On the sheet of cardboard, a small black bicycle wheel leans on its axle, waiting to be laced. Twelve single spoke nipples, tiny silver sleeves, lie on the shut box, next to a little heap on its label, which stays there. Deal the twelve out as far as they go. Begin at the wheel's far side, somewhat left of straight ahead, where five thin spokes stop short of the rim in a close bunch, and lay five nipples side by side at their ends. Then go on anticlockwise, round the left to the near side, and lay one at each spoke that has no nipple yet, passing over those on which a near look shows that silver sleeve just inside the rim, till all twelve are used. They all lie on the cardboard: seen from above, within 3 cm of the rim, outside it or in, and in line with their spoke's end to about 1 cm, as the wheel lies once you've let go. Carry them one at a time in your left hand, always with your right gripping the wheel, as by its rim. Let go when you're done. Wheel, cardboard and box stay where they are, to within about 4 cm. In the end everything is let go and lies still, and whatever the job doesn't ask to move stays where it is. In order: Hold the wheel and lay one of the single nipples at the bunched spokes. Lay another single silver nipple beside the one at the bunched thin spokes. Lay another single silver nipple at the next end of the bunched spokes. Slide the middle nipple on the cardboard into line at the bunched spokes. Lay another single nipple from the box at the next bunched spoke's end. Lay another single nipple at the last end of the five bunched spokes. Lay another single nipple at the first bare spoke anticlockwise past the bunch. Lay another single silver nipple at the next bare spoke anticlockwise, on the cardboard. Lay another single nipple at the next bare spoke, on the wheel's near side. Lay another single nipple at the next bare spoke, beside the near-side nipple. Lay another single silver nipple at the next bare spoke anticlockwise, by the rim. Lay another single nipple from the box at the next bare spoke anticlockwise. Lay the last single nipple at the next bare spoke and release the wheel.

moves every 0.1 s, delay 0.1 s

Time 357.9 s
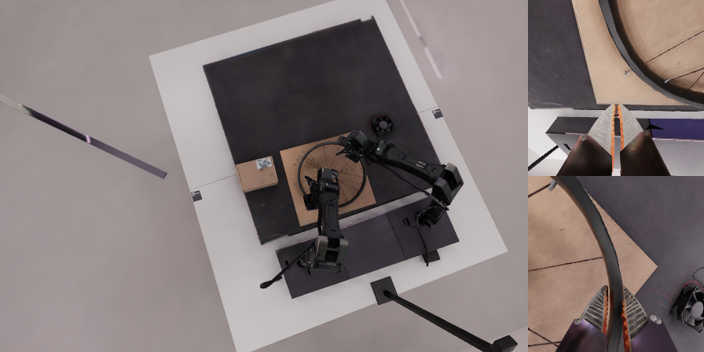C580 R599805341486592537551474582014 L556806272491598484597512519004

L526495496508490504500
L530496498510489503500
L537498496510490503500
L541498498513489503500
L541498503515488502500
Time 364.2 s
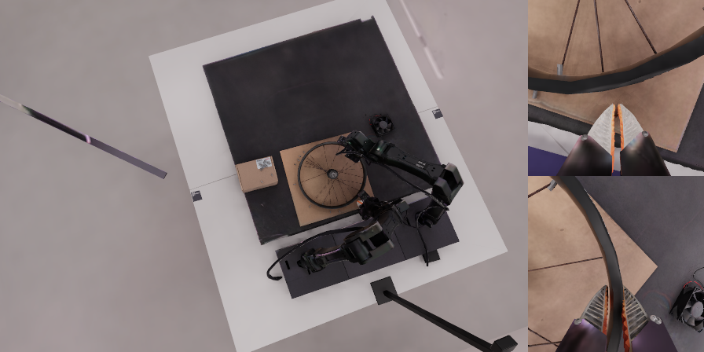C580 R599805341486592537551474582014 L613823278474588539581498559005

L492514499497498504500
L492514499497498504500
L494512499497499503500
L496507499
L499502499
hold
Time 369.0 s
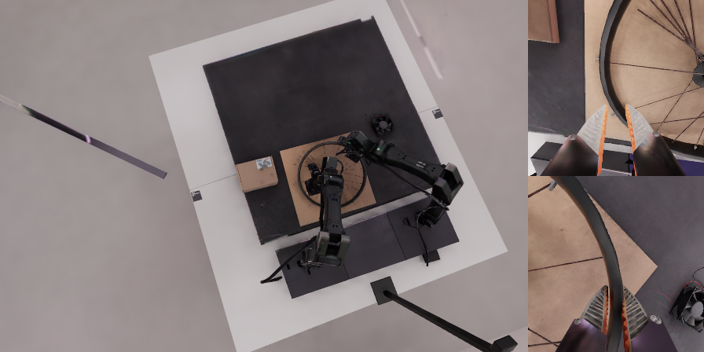C580 R599805341486592537551474582014 L551800295485598508593512534019

L476488511498513498500
L475488511498514497500
L467488515499513497500
L473488512500511498500
L475489511500511497500
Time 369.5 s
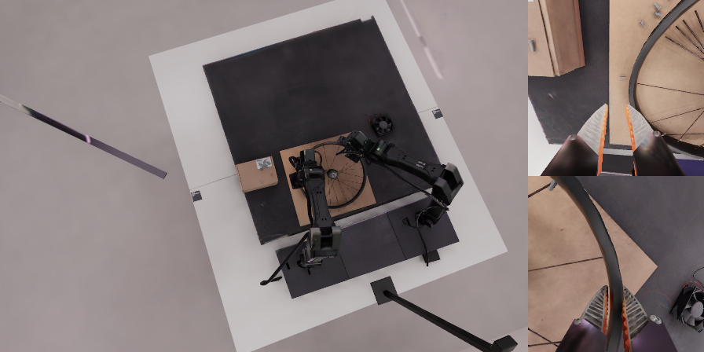C580 R599805341486592537551474582014 L536799300488599506596510527019

L474489512500511497500
L467489514500510496500
L466491513500509496500
L472492510500509496500
L479493508500508496500
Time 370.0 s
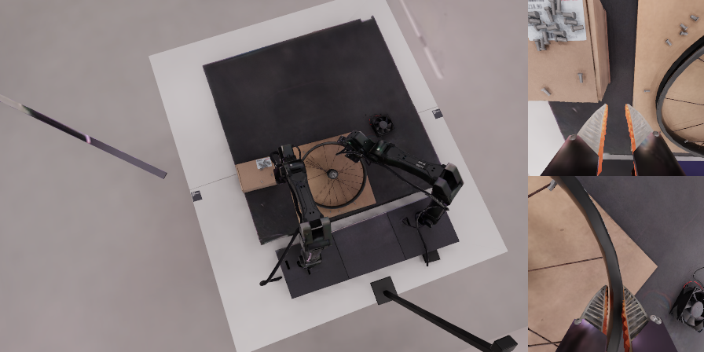C580 R599805341486592537551474582014 L521799304492599506597507522019

L489492506500507496500
L492492506500506496500
L494493506500505497500
L493494506501504497500
L494494504501504497500
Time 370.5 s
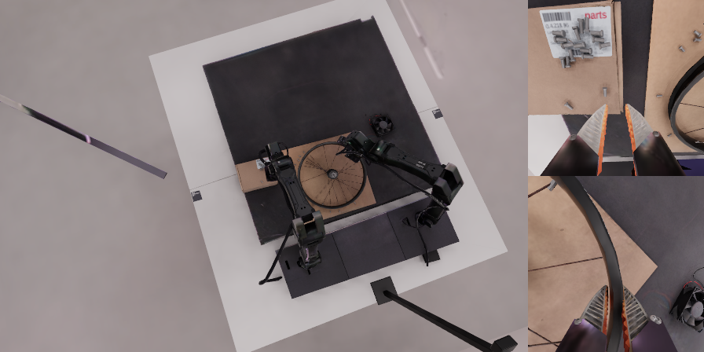C580 R599805341486592537551474582014 L513799306496600505598503519019

L497493504501503498500
L498492505501503498500
L498492506501502499500
L497493506
L497493505501501499500
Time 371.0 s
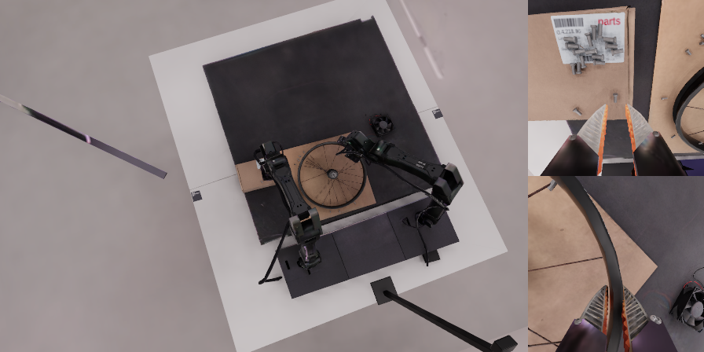C580 R599805341486592537551474582014 L510800307497600504598502520019

L500492504
L502491503
L504491503
L504491503
L504491503
L504491503
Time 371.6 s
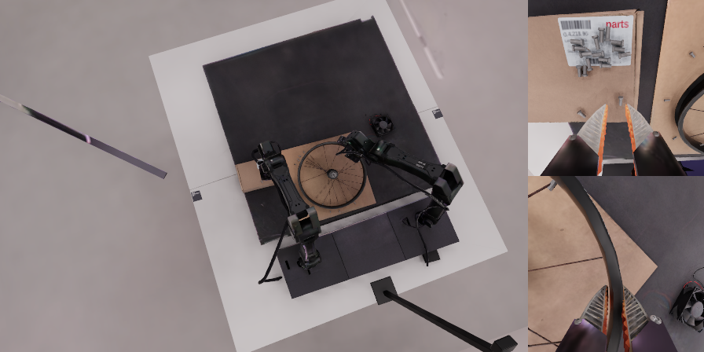C580 R599805341486592537551474582014 L509801307498600504598502521019

L503492503
L503494502
L503496501
L503498500
L502498501
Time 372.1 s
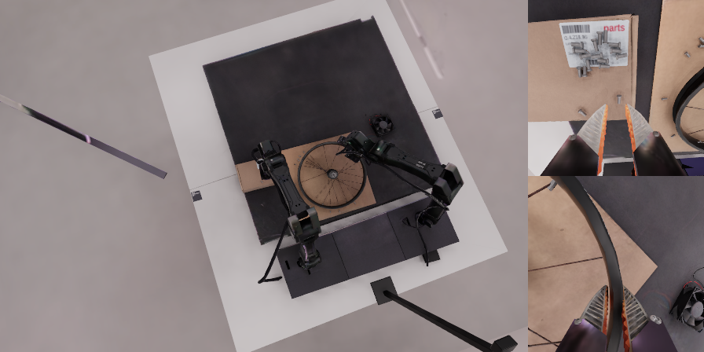C580 R599805341486592537551474582014 L509799308499600505598501519019

L501498501
L500498501
L500498501
L500498500
L500498500
hold
L500498500
L500498500
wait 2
L501503500500500500500
L502508500498500500500
L502513500497499499500
L503516500496499499500
L503517500496500498500
L503520499495500498500
L503523499494499498500
L503523499494499498500
L503522499494499498495
L503521499495499498495
L503520499495500498495
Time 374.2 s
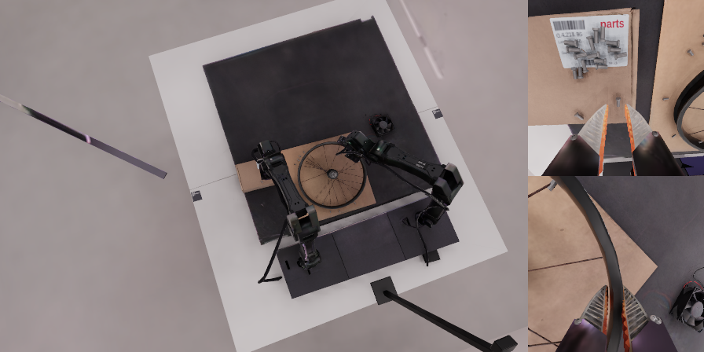C580 R599805341486592537551474582014 L509802308500600502598500519017

L503519498495500498500
L503518499495499498500
L503517499496499499500
L503517499496499499500
L503516499496499499500
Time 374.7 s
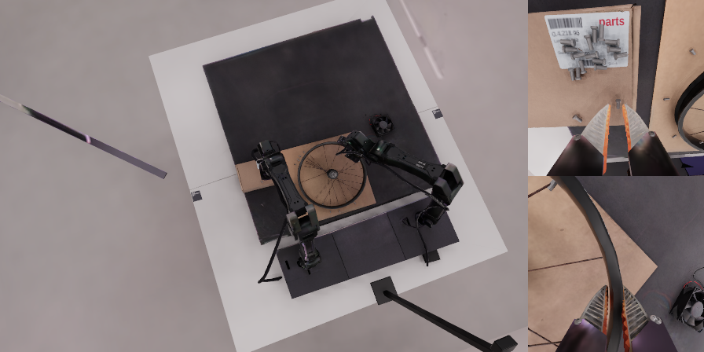C580 R599805341486592537551474582014 L509803307500600501598500519013

L502514499497499499500
L501510499
L500504499
L499504499
L500503499
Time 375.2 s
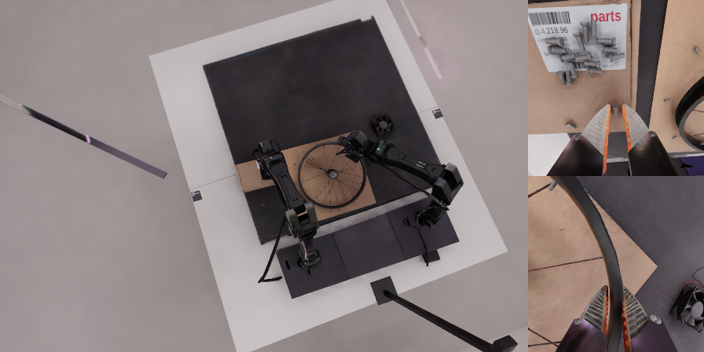C580 R599805341486592537551474582014 L510806307501600498598499519013

L500503499
L500503499
L500503499
L500503498
L500503498
L500503498
L501503498
L500503498499500500495
L500503498499500500495
L501503498499501499495
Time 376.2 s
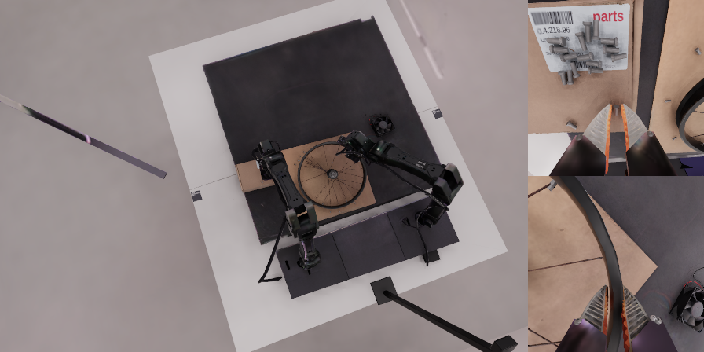C580 R599805341486592537551474582014 L510806307501600498598500520010

L501503499
L501503499
L501503499
L501503499
L501503499
L500489501503501501500
L499475503507500503500
L506464497509500504496
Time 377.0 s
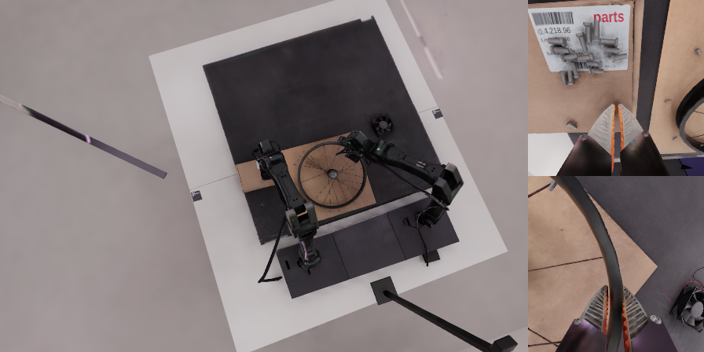C580 R599805341486592537551474582014 L510806307501600498598500520005

L512452490510500506500
L521450482509500506500
L526452479508499507506
L520464482505498506500
L519477479502497506500
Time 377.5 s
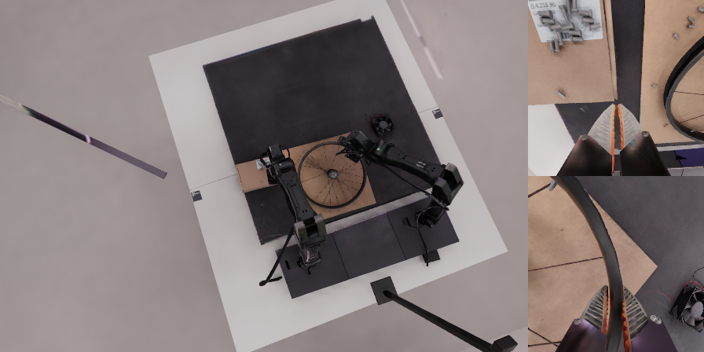C580 R599805341486592537551474582014 L518797302499600504598501518004

L520484475500496506500
L522485472499496506500
L523483474501495507500
L523484474501494508500
L524488471500494508500
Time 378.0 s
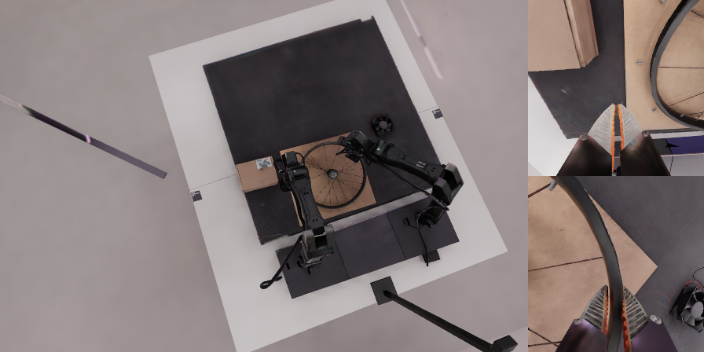C580 R599805341486592537551474582014 L530798292497600498598503518004

L515487481502494507500
L514489481502493507500
L516491479502492507500
L524494474501493508500
L518491482503494507500
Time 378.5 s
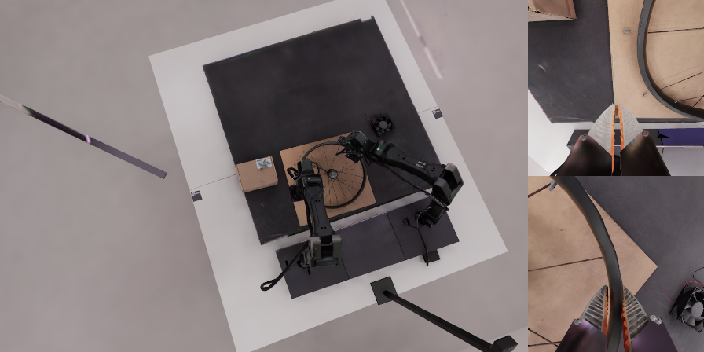C580 R599805341486592537551474582014 L541801282494599491598507521004

L517491485504492507500
L519494484504491507500
L525497480503491508500
L518494486504492507500
L518493490506491507500
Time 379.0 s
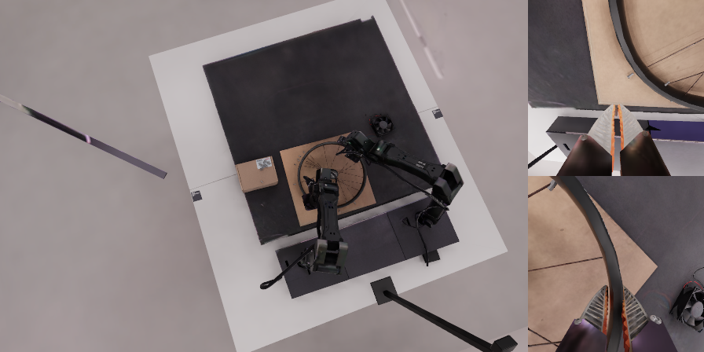C580 R599805341486592537551474582014 L554804273491599487597512523004

L522494492508490507500
L529497489508491507500
L534497492510491507500
L534497497512490507500
L533497501514490506500
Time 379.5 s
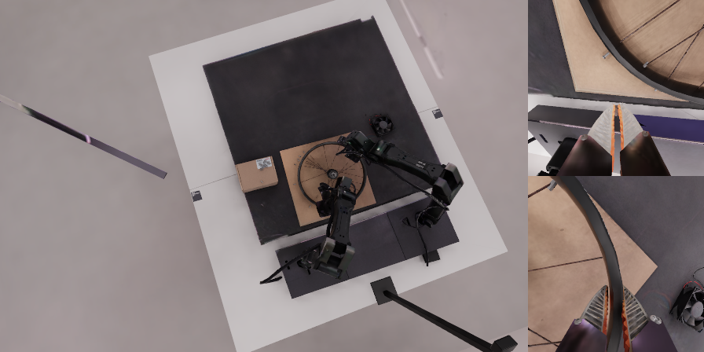C580 R599805341486592537551474582014 L568807267486598488595517527004

L533498505515490506500
L533499508516489506500
L535499512517490506500
L537496518520489505500
L540492525523489503500
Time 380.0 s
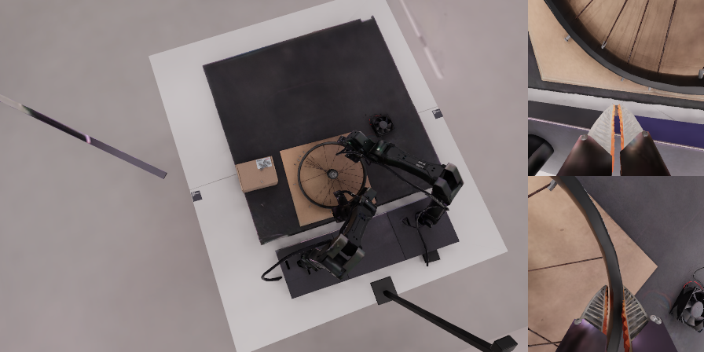C580 R599805341486592537551474582014 L583811264480598497592520533004

L543489530525489501500
L531487527521491500500
L530487528520490499500
L533487529521489498500
L542488531523489497500
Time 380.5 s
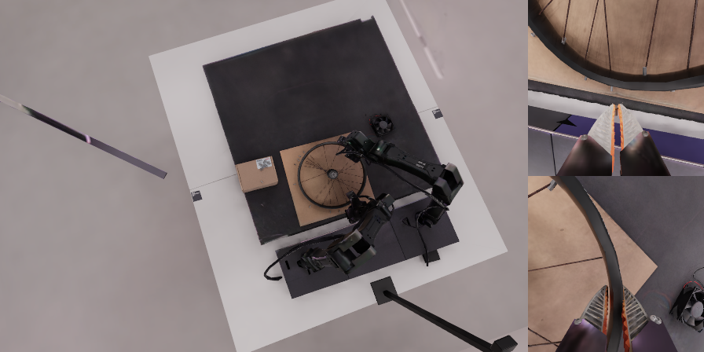C580 R599805341486592537551474582014 L597814268478597512589515543004

L545490531523488496500
L544490533523487495500
L538489533521487495500
L532488533521487496500
L526487532520488497500
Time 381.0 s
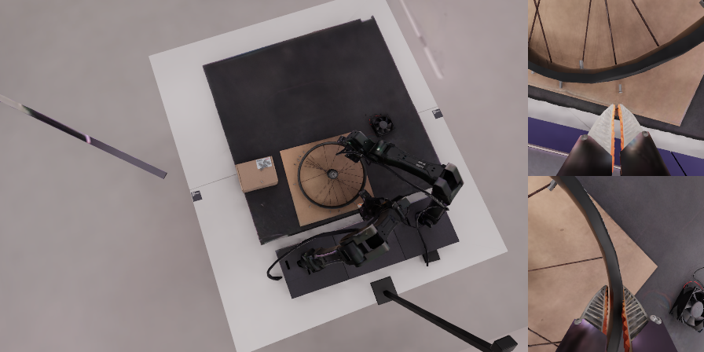C580 R599805341486592537551474582014 L613817275478594527584504554004

L521486530518489498500
L517485527516491499500
L513485524515493500500
L511486522514495501500
L509486521513496501500
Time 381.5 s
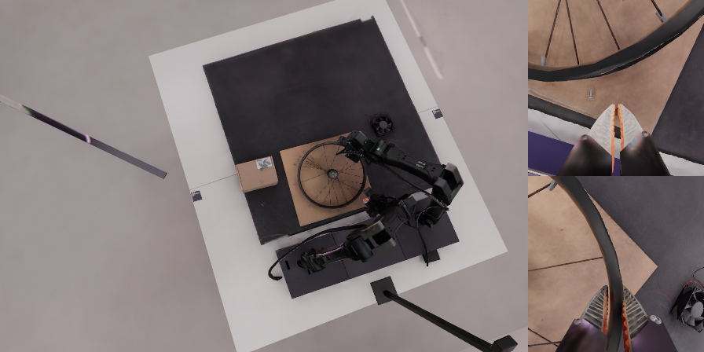C580 R599805341486592537551474582014 L619819281476591535578497562005

L509486520512496501500
L508484519511497501500
L509485518510498501500
L508487516509499502500
L507486515508499502500
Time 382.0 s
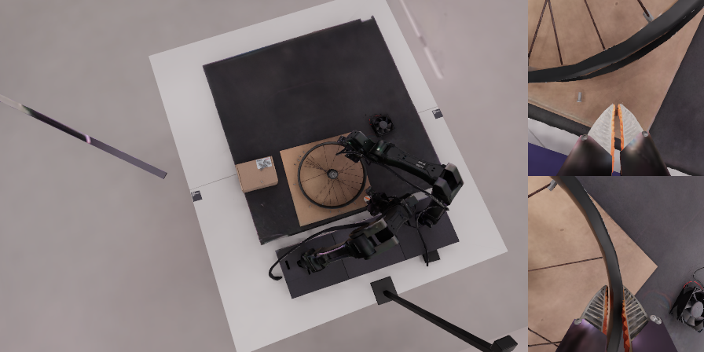C580 R599805341486592537551474582014 L621821283473589538577495564005

L505485513508499502500
L504482512508499501500
L503481511508499501500
L503482511508499501500
L503482511507499501500
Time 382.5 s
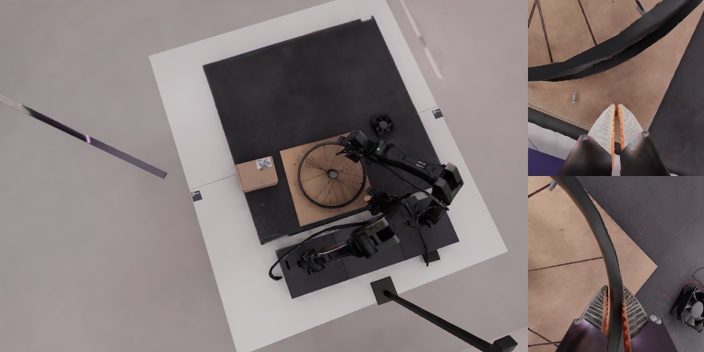C580 R599805341486592537551474582014 L622822284473588539577495564005

L501484509506500501500
L498489505504500502500
L496493502
L498495500
L500495500
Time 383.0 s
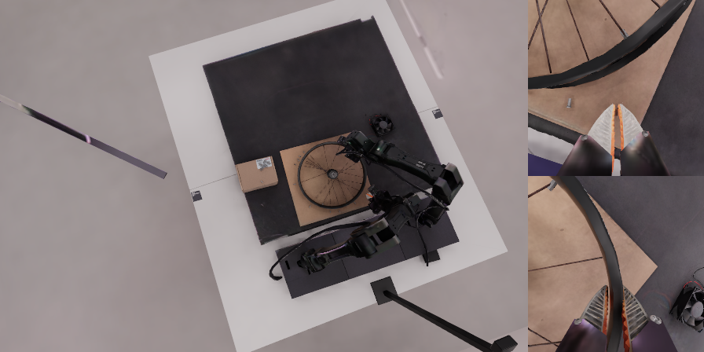C580 R599805341486592537551474582014 L622819287471585544576493564005

L501496500
L502497500
L502497501
L502497500
L501498500
L501498500
L501498500
L501498500
L501498500
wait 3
